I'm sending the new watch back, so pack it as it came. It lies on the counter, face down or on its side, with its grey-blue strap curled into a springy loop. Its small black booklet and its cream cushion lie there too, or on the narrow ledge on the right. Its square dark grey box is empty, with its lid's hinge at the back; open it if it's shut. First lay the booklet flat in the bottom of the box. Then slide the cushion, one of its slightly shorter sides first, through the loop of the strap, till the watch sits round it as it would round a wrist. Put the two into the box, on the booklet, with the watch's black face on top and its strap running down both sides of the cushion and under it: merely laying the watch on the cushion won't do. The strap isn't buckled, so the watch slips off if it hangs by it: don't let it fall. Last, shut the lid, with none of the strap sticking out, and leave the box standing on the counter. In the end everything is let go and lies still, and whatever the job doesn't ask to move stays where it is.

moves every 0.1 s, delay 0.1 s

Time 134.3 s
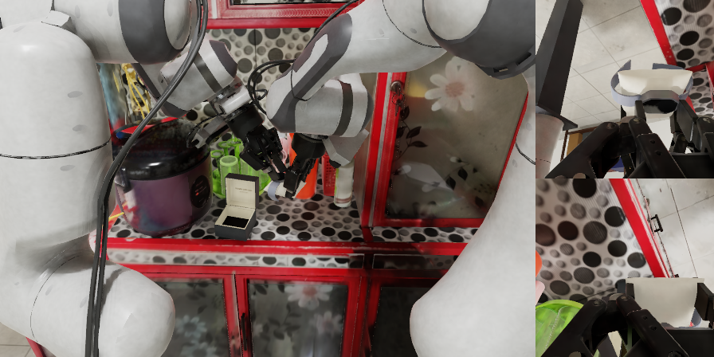C532 R509635448478597512453501412055e556513344 L502627453552581472548500588035e450518366

R492505510
R494505508
R495505507
R496504506
R496504505
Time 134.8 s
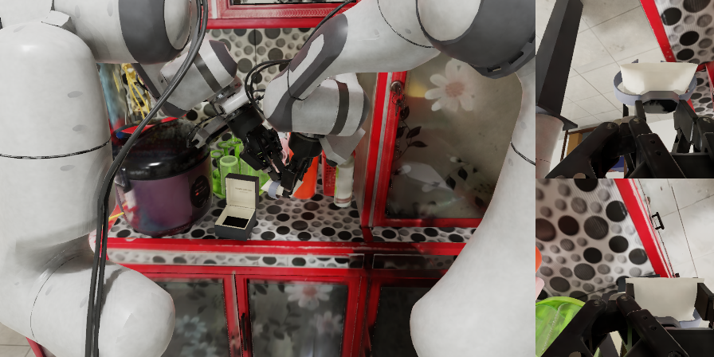C532 R508635449478597513454501411055e555513345 L502627453552581472548500588035e450518366

R497504504
R498503502
R499502501
hold
hold
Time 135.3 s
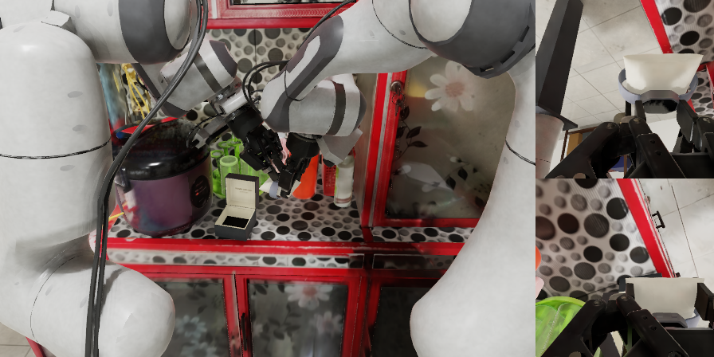C532 R507636450478597512453501412055e555514347 L502627453552581472548500588035e450518366

hold
hold
hold
hold
R502501499
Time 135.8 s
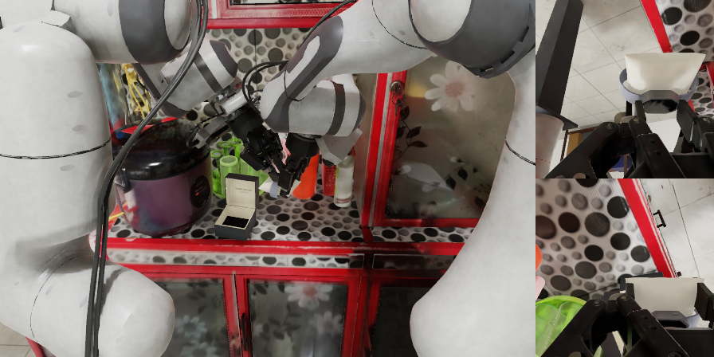C532 R506636451478597513453501412055e554514347 L502627453551581472548500588035e450518366

R502501499
R502501498
R502501498
R502501498 L500500500500500500520
L500500500500500500520
L500500500500500500520
L500500500500500500512
hold
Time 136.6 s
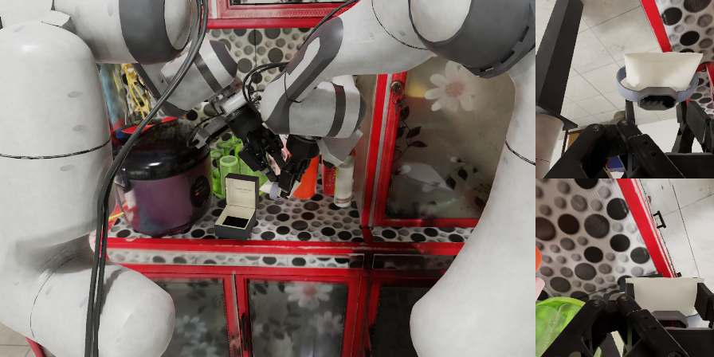C532 R507636450478597513453501412055e554514347 L502627453551581472548500588053e450518366

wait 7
L496489502
L492479504
L483471504500499500500
L475465502500499500500
L463468498500499500500
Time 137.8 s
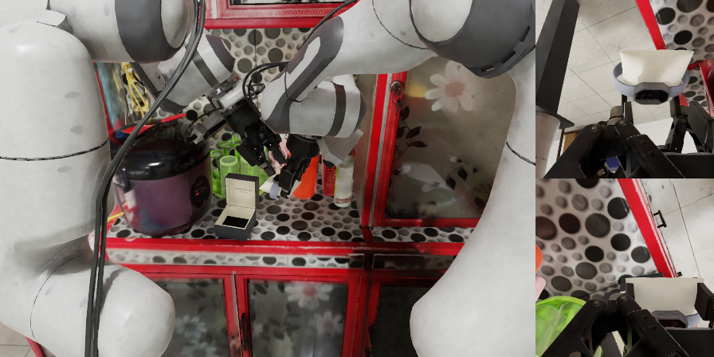C532 R507636451478597513453501412055e555514347 L500623455553581474546499589054e449517364

L455473494501499500500
L454479491501499500500
L453483486501499500505
L452485482502500500505
L451486480502500500505
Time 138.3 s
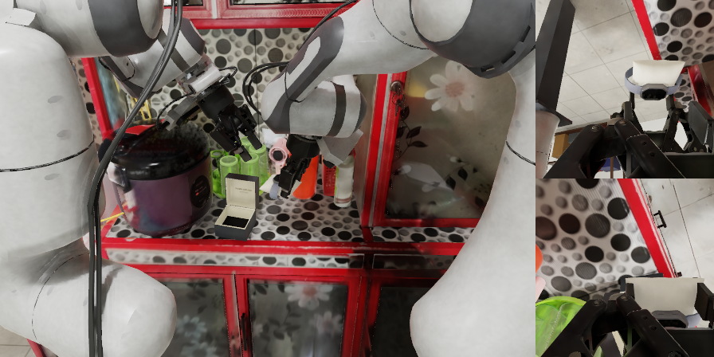C532 R507636450478597513453501412055e555514347 L486614456554582479541496591056e443515359

R495501501498504500490 L451486477503500500500
R490503503497509499490 L451487475503500500500
R485505505495513499490 L452487473503501500500
R481507507495516499490 L452488472503501500500
R478509509495517499490 L453488470504500501500
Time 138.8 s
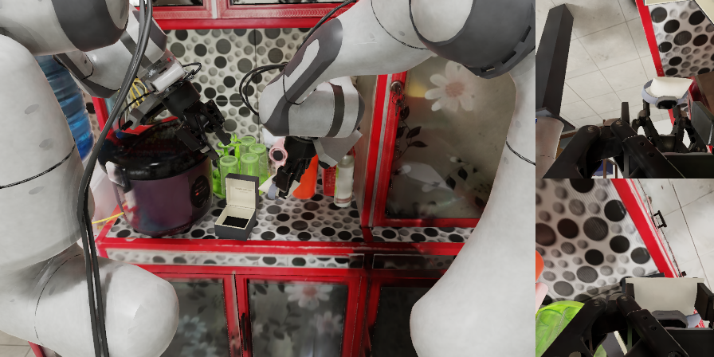C532 R506636450480597513446500416055e554514347 L468610452555582486536492593059e437512350

R477511510494517498490 L454489469504500501500
R476512511494518498490 L455489467504500501506
R476512512494518498490 L456490466504500502506
R476512512495518498490 L456491466504500502505
R477513512495518498490 L457493464505499503500
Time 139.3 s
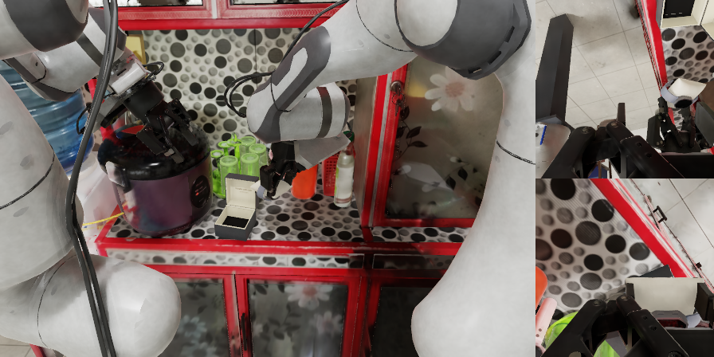C532 R500638451484598513430498429055e552515350 L451607445554584491532489594065e432511338

R477513511496518498490 L458494463505499503500
R478514511496518497490 L459494463505499504500
R479514512496518497490 L460495462505499504500
R480514512496519497490 L461497462505499505500
R480514512497519497490 L462498461505498505500
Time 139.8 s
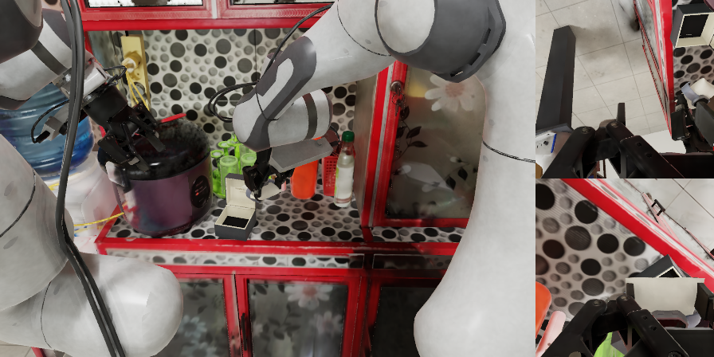C532 R493641453488598513416497446055e548517354 L436605434552585497528487595065e428511324

R478515512498521497490 L474499471505499504500
R475517512498523496490 L485499481504501503500
R473518513499525496490 L493500490503502503500
R472519513499527496490 L495501495502503503500
R472520514500527496490 L495502498501502503500
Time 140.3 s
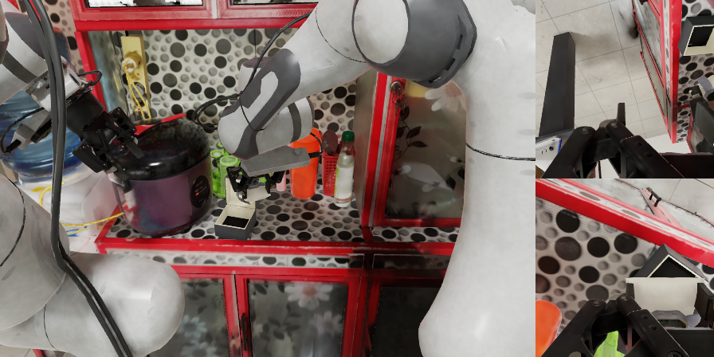C532 R486644455494599515405499470055e543520358 L429604426551586501525484596065e427513314

R472521514501527496490 L494502498501502503500
R473521514502527497490 L495502499501502502500
R473521513503527497490 L497501499
R473521513504527497490
R473520513505527497490
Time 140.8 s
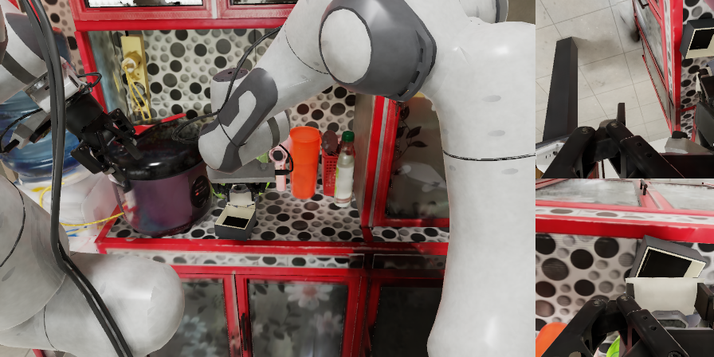C532 R477649457500598519400499503055e535525361 L428604425549587501527484595065e427513313

R477522514505523497490
R482522514504519497490
R487520513503514497490
R493519514502509497490
R496517513501505497490
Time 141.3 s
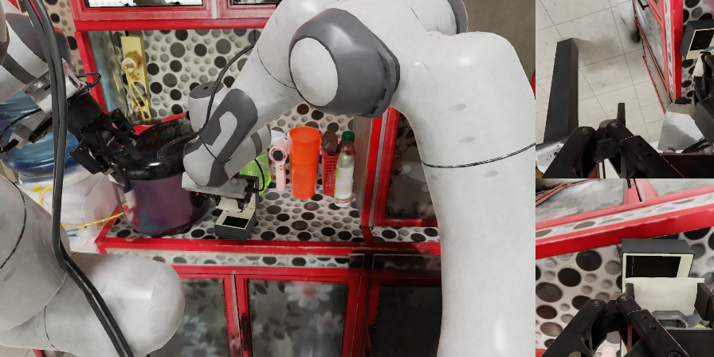C532 R470654459505597523404498527055e527529363 L428604425549587501527484595065e427513313

R497516512501503497490
R497515511501502497490
R497516511501502497490
R496516511501502498490
R496514510
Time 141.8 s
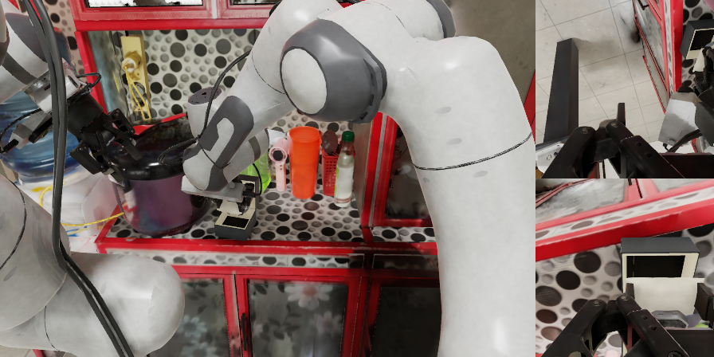C532 R470657461506597523404499529055e525532365 L428604425549587501527484595065e427513313

R495511509
R495509508
R495508508
R495507507
R495508507
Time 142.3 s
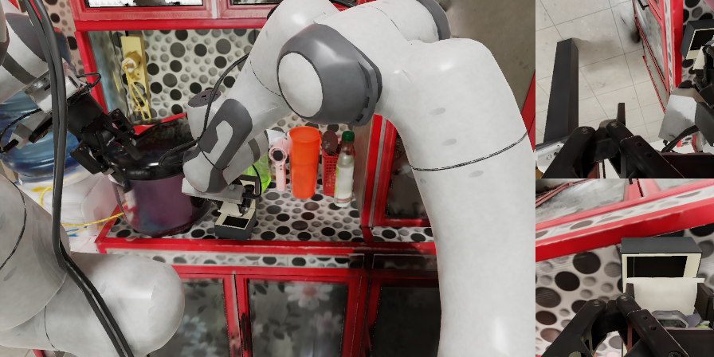C532 R471659461507597523405500530055e524533366 L428604425549587501527484595065e427513313

R495507506
R496506504
R497503502
hold
hold
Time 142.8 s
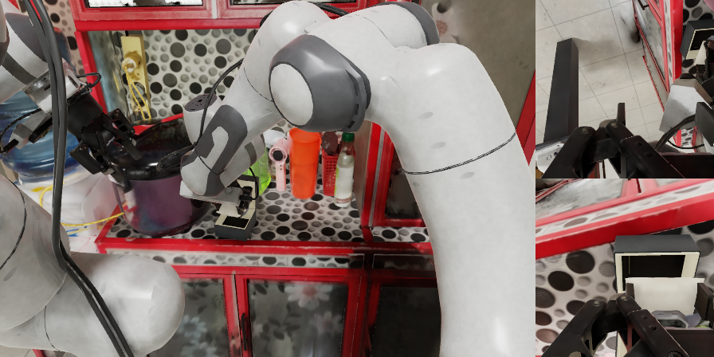C532 R469661463508597524405501531055e522535366 L428604425549587501527484595065e427513313

R501498499
R501498498
R501499497
R501499497
R501499497
R501499497
R501499497
R501499497
R501499497
R501499497
R501499497
R501499497
R501499497
R501499498
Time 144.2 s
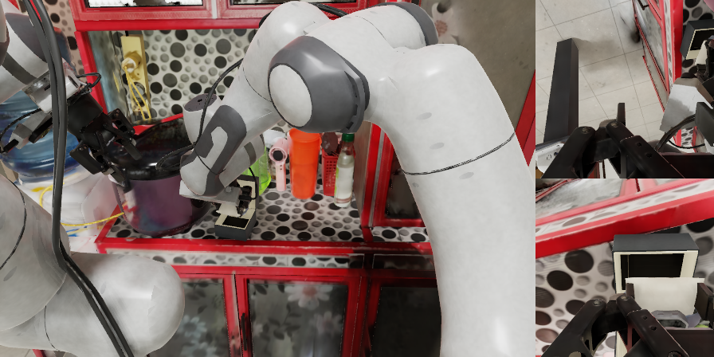C532 R469661464508597524405501531055e522535366 L428604425549587501527484595065e427513313

R500499498
hold
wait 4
R501505501501499499490
R501510502
R501514502
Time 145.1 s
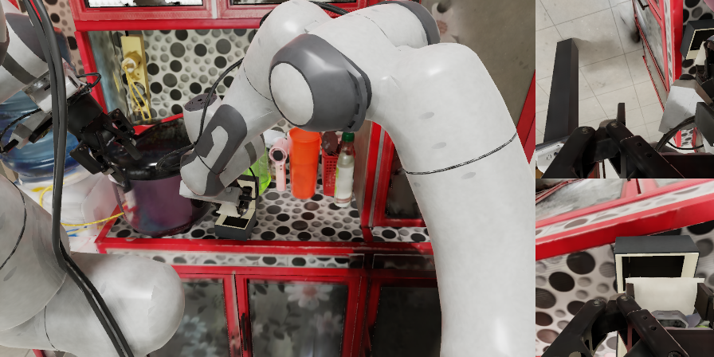C532 R469661463508597523405501531055e522535366 L428604425549587501527484595065e427513313

R500517504502498499490
R499520506503498500490
R498521507503498500490
R498519508503499499490
R498517508
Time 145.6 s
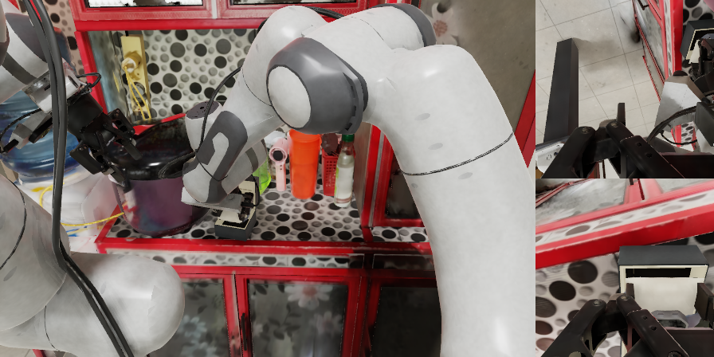C532 R470665461508597523405501530055e521536367 L428604425549587501527484595065e427513313

R497515509
R497513510
R497513510
R497515510
R498514510
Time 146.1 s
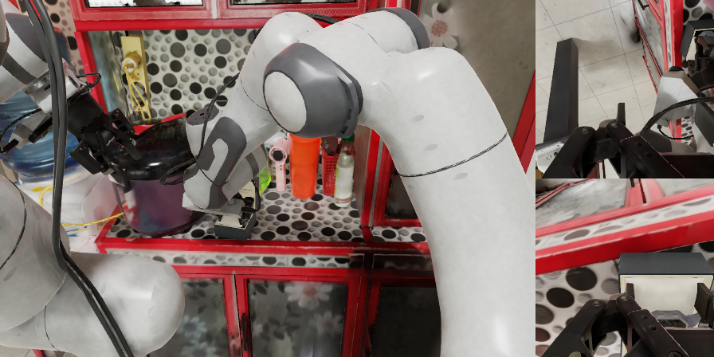C532 R470668461509597523405501530055e520537367 L428604425549587501527484595065e427513313

R498513510
R498511510
R497509509
R497509509
R497509509
R498509509
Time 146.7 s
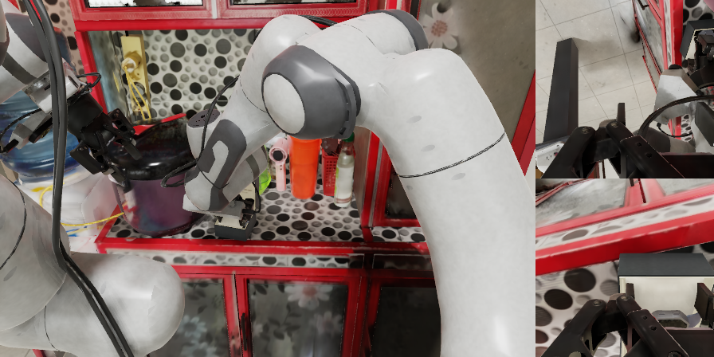C532 R470669461508597523404501530055e520538368 L428604425549587501527484595065e427513313

R498507508
R499503506
R499499505
R500497503
R500496501
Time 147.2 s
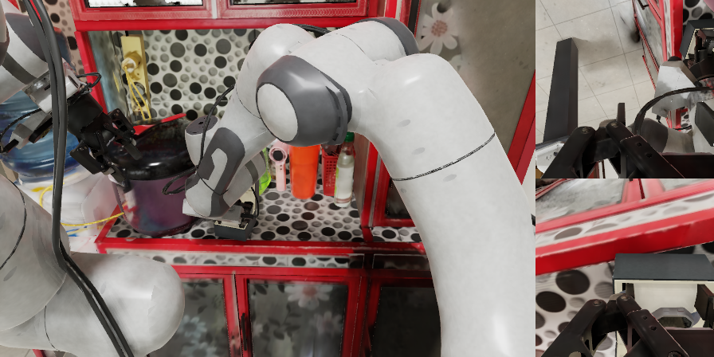C532 R470672463509596525405501530055e518541369 L428604425549587501527484595065e427513313

R500497500
R500497499
R500498499
R500498498
R501498498
R501498498
R501498498
R501498498
R501498498
R501498498
R501498498
R501499498
R501499498
